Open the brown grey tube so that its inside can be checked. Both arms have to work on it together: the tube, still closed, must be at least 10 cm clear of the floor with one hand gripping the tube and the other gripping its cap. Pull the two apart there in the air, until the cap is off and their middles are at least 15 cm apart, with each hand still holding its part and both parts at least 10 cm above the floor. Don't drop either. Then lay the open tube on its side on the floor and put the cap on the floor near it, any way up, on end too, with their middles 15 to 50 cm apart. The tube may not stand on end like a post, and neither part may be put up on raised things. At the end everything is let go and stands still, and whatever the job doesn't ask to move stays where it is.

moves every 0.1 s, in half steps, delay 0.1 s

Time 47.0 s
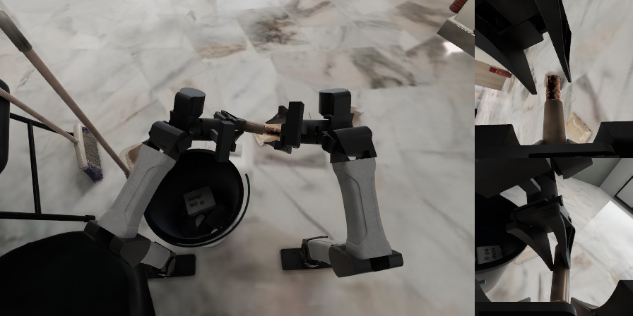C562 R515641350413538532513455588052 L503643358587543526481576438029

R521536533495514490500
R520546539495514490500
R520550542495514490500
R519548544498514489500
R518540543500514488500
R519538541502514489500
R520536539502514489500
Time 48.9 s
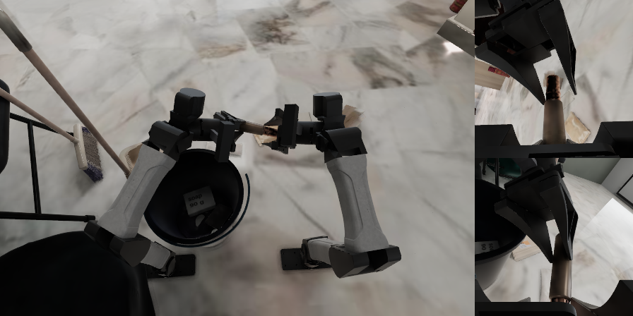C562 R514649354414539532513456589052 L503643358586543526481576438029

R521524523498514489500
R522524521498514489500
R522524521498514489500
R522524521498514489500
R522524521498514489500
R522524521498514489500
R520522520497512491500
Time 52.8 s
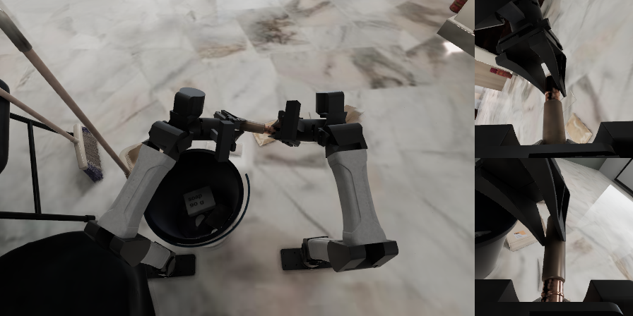C562 R519653358418545536517459589023 L503642358587542526481576438029

R496492499504496501490
R496492499504496501490
R497492501506496502490
R497492501506496502490
R496492499506496502490
R496492499507498500490
R496492499507498500490 L497504501
R496492499504498501490 L497504501
R497492501504498501490
R497492501507498500490
R496492499507498500490
R496492499504498501490
R496492499504498501490
R496492499507498500490
R504492498507498500490 L490502501
R511492498504498501490 L482502502
R520494494504498501490 L468500505
R530494494506498499490 L453500510
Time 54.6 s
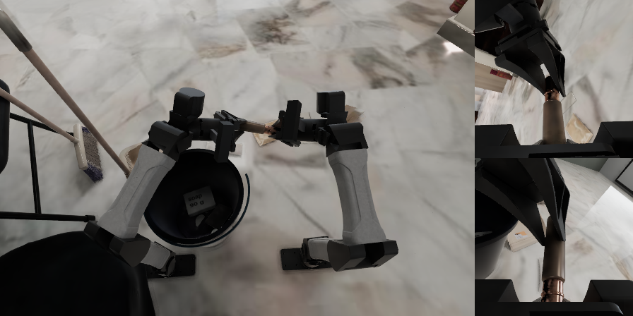C562 R520653357417544535516459590023 L503642357588541523480577439029

R540496493507500497490 L439502517498496503490
R551498495506504494490 L423502526498490506490
R549502498505508492490 L424506532497482508490
R557508501505512489490 L414510544497474512490
R565516507504516483490 L404516552496468514490
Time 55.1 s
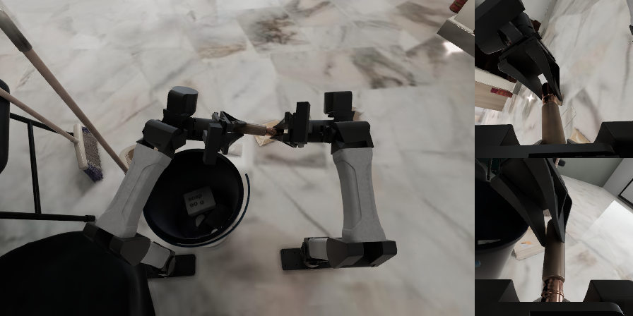C562 R520650354411537528512459590022 L503640352593536512477578442029

R570518510502518482490 L401518557496466517490
R547512502503510485490 L428510541500476512490
R522512495499502490490 L476490515502494504490
R518516495495502492490 L492476509507502497490
R516518498494502494490 L494470513509502494490
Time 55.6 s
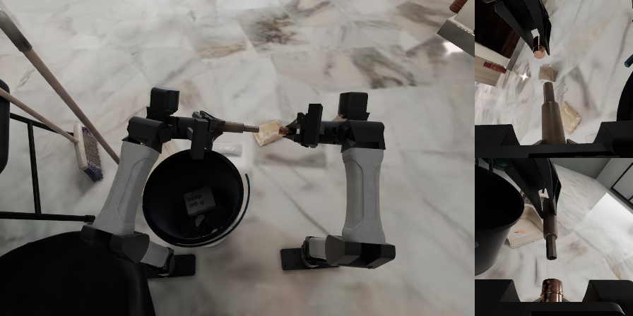C562 R530650355416541536516455588022 L487645359585546524479573435029

R516516498495502497490 L494472517509500494490
R514514497 L496472517507502493490
R512510496 L502470516508504491490
R507508497 L503468517508504491490
R502506497 L509470515507504490490
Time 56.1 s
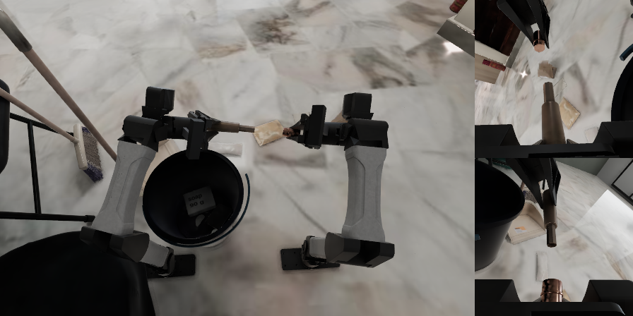C562 R532651355417542537516455588022 L484645360584547525478573435029

R499506497 L513470513507504490490
R498506499 L513470513507504490490
R500506500 L513470513507504490490
R500506500 L513468513508504488490
R500506500 L513468513508504488490
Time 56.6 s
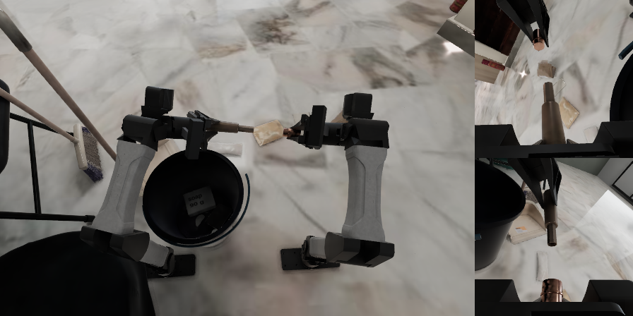C562 R533651355417542536516455588022 L484646360584548525478573435029

R500506500 L513468513508504488490
R500506500 L513468513508504488490
R500506500 L515468514509504489490
R500506500 L512468515509504489490
R500504500 L512468515509504489490
L512470515507504490490
L513468513507502490490
L513468513507502490490
L515468514508502488490
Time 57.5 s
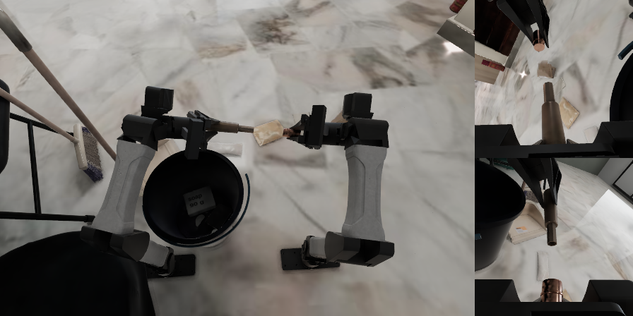C562 R533652355417542536516456588022 L484645359584548525478573435029

L513468516508502488490
L513468516508502488490
L513468516508502488490
L515468514508502488490
L515468514508504488490
L513468516508504488490
L515468514508502488490
L512468515508502488490
L513470516508502488490
L513470516508502488490
R496516514494502498490 L489466528508494488490
R491530528488502497490 L465462542507486486490
R486542543485504497490 L443460554508476484490
R482548553483504496490 L435458556506472483490
R484548557486506496490 L437456557508474481490
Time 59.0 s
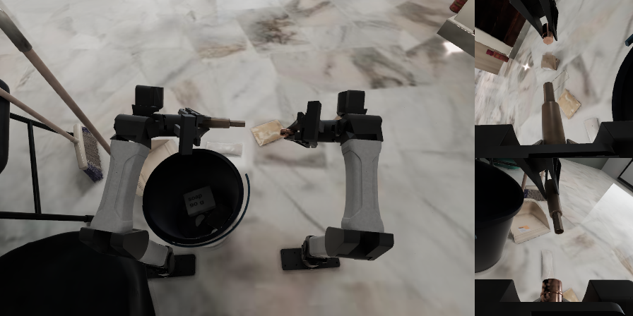C562 R531656358417545533516463592022 L476645364582547533485573433029

R484546557489506495490 L436458554506474483490
R483544558489508495490 L435460556505474482490
R480546556490508493490 L435464556505474482490
R479546558492508495490 L436470561503474481490
R479546558492510495490 L436476566503474481490
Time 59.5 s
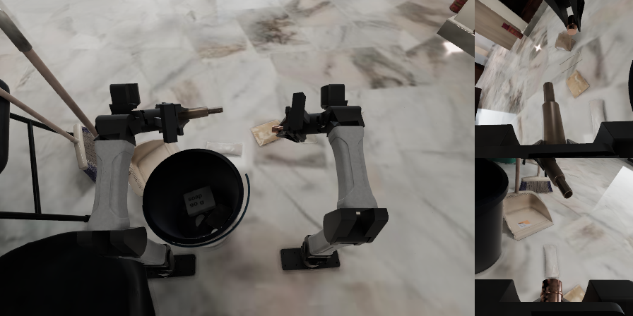C562 R527666367419551529518475595022 L459644372575545548503571430029

R479546558492510495490 L436482568500474481490
R477548557492512495490 L437490571499474480490
R477548557493512496490 L436494573498474482490
R476546556495512497490 L436494573498474482490
R476546556495512497490 L438498574498476482490
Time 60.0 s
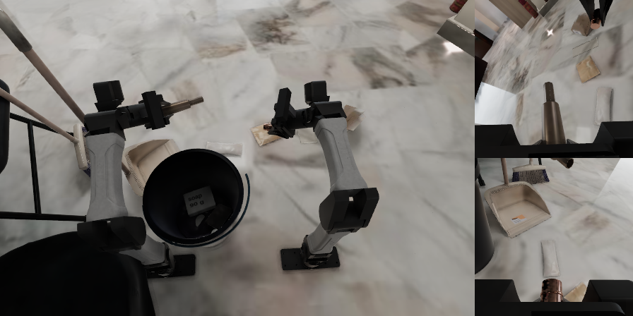C562 R522675375422556528522483596022 L445648381568544558522564426029

R473548556495514497490 L436500576499476483490
R473550556495514497490 L438502577498476484490
R471550555497514498490 L444510578495476485490
R473550556497516498490 L450518580495478485490
R471548555497516498490 L456524579494478484490
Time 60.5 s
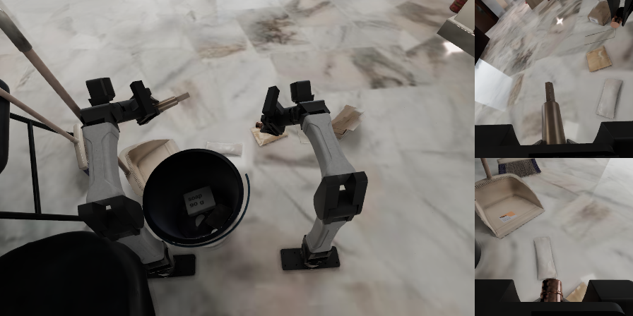C562 R516685384425559529528489595022 L432657392562547563538553424029

R471548555498516499490 L456530579494478484490
R468548556498516499490 L454532578495478485490
R468546556500516500490 L453532576495478485490
R468546556500518500490 L450532573497478486490
R467544555502518501490 L447532573497478486490
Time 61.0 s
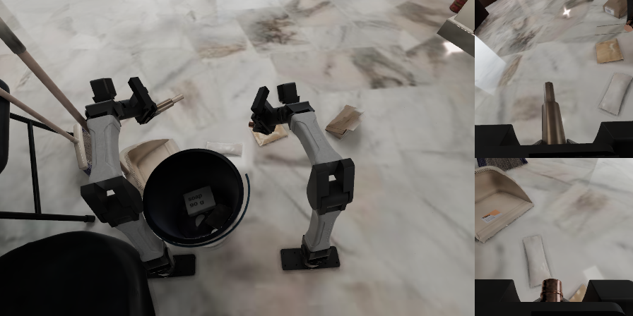C562 R511696391429562532536494593021 L424670401558551564551538423029

R467542555503518499490 L447534570496478488490
R466542556503520502490 L454540570496478488490
R466544556503520502490 L460546569496480488490
R465542558505520503490 L465550568495480485490
R465540558507520504490 L469554570495480485490
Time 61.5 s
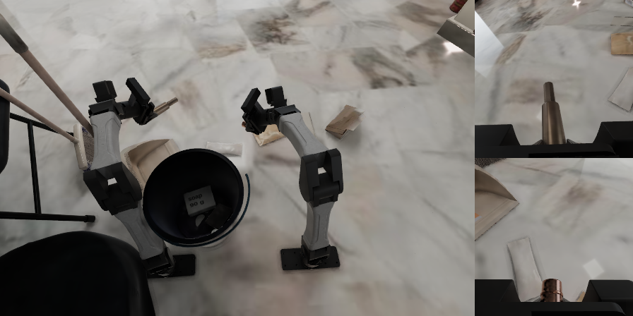C562 R505706399432564537545497589021 L416684409553556563562525425029

R465538558507522507490 L470556569497480486490
R463534560509522508490 L472556568496480488490
R461534560511522509490 L472556568496480488490
R462536559511522509490 L474556569499478487490
R460536558510522511490 L475558567499478487490
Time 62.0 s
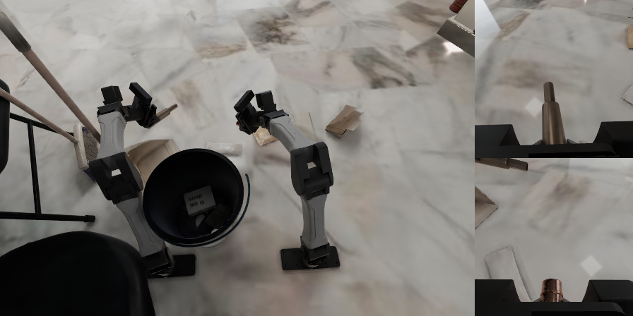C562 R498716406436563544556498583021 L412701416551561561570512430029

R461536560511524512490 L488560566499480487490
R461534560515524514490 L499560571500482486490
R461528563516524515490 L511558571502484487490
R461526560518522516490 L522552576504484486490
R465530558517522518490 L537548582507486486490
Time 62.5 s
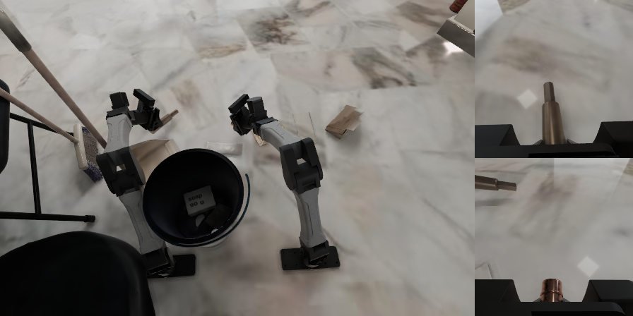C562 R492727414440559554567500575021 L410718422548564560578500437029

R472518546515516514490 L531524573512488489490
R478514538514512512490 L516512570518486488490
R482510531515510510490 L501512568519482489490
R484508528515506510490 L492520559518484490490
R487512520512504508490 L492532549515488491490
